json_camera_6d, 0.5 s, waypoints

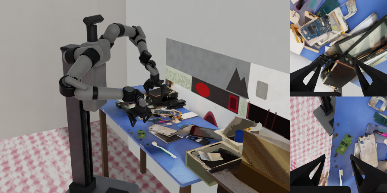R -35 142 1734, -11 80 58, 82 -26 51, 71. L 62 -15 2065, 1 93 36, -95 -11 31, 89. Camera 814, 0 -94 -34
{"right": {"position": [-0.035, 0.142, 1.734], "rotation": [-0.556, -0.536, 0.635, 0.824, -0.255, 0.506], "gripper": 0.071}, "left": {"position": [0.062, -0.015, 2.065], "rotation": [-0.323, 0.346, -0.881, -0.946, -0.106, 0.306], "gripper": 0.089}}

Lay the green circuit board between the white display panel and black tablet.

{"right": {"position": [-0.017, 0.189, 1.752], "rotation": [-0.027, -0.804, 0.594, 1.000, -0.013, 0.028], "gripper": 0.064}, "left": {"position": [0.062, -0.015, 2.065], "rotation": [-0.323, 0.346, -0.881, -0.946, -0.106, 0.306], "gripper": 0.089}}
